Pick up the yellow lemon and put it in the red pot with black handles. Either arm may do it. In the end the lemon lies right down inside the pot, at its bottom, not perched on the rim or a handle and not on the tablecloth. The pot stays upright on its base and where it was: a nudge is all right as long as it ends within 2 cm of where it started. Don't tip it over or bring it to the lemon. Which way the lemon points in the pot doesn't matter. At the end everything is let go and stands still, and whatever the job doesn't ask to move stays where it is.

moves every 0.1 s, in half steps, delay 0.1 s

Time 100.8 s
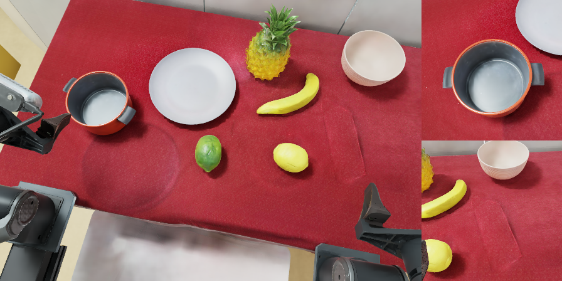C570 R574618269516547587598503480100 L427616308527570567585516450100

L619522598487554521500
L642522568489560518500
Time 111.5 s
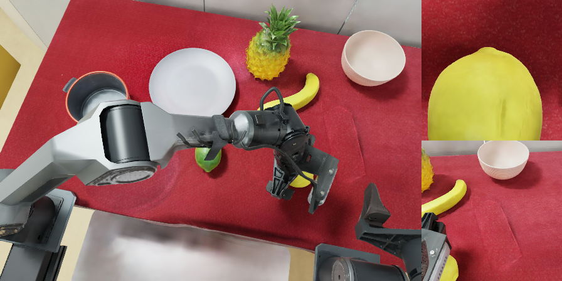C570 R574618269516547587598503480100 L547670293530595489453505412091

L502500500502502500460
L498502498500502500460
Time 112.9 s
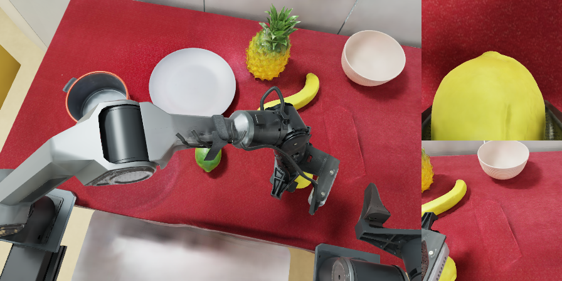C570 R574618269516547587598503480100 L546667293530595489452505413060

L422394532511512504490
L396400545516518507490
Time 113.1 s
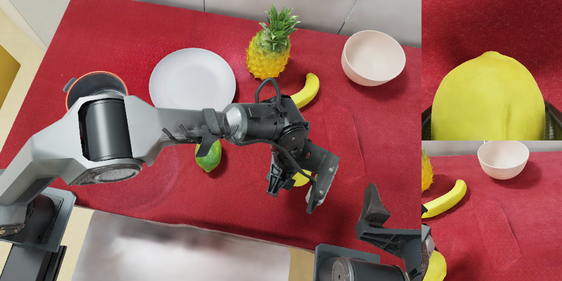C570 R574618269516547587598503480100 L542659293529595489450506414060

L374424555516518509490
L362444557516516511490
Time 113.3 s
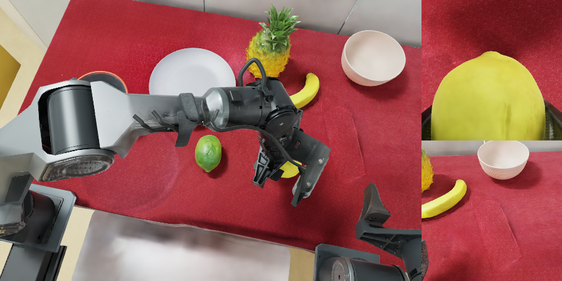C570 R574618269516547587598503480100 L534651296527596491445508417060

L356464556514512512490
L354476557512512512490
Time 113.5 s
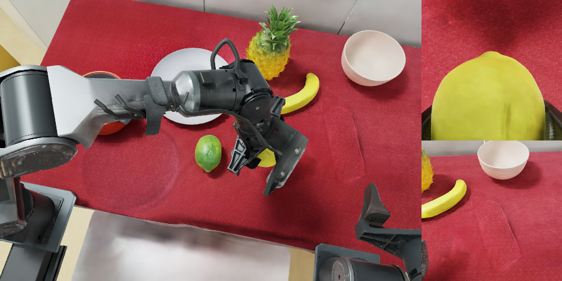C570 R574618269516547587598503480100 L523646301523597494441509419060

L354486557512510512490
L356490558512508510490
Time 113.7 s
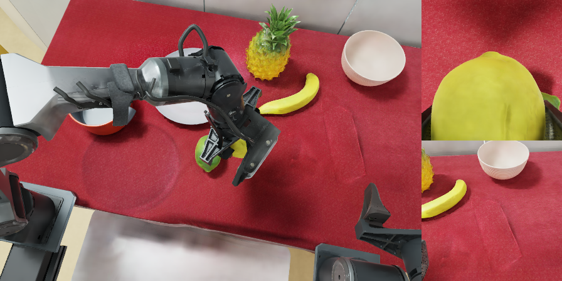C570 R574618269516547587598503480100 L511644305519598495439508422060

L356494558510504510490
L356496560510502510490
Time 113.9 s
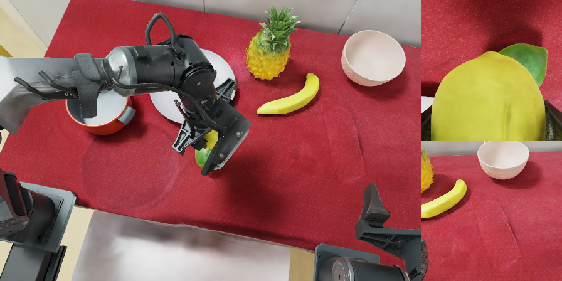C570 R574618269516547587598503480100 L498643309515599497437507423060

L356496558508498511490
L356496556506496511490
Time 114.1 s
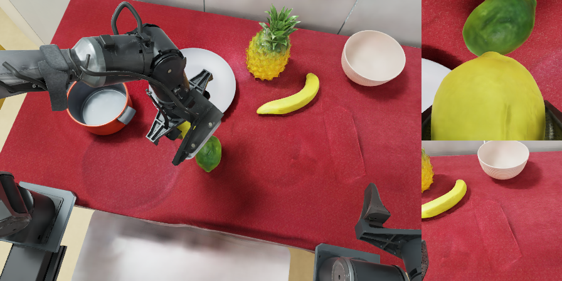C570 R574618269516547587598503480100 L486643314512599498437507423060

L353496555504490511490
L353498553502488514490
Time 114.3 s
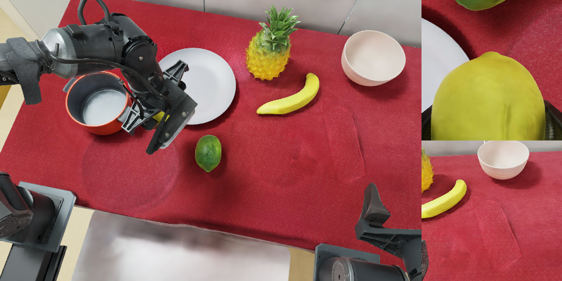C570 R574618269516547587598503480100 L475642319510600500438506421060

L351500551501484514490
L348500548499482514490
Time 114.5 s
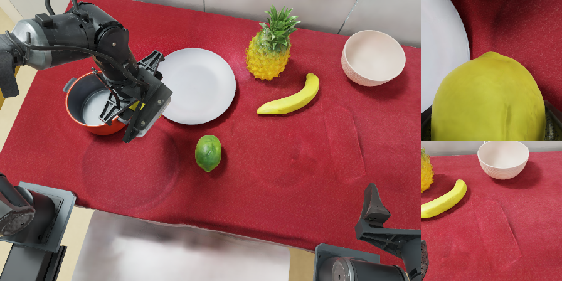C570 R574618269516547587598503480100 L463642324507600501442505419060

L359506542496482513490
L372510535494482511490
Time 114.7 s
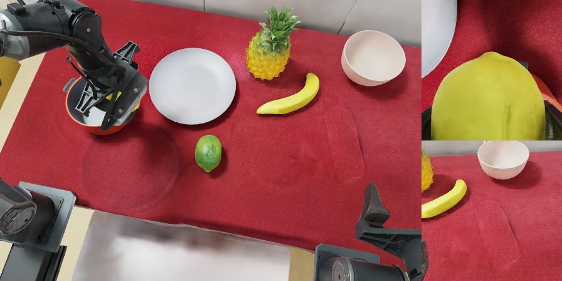C570 R574618269516547587598503480100 L451642328503600501447503415060

L405518523494486509490
L429526515495490507490
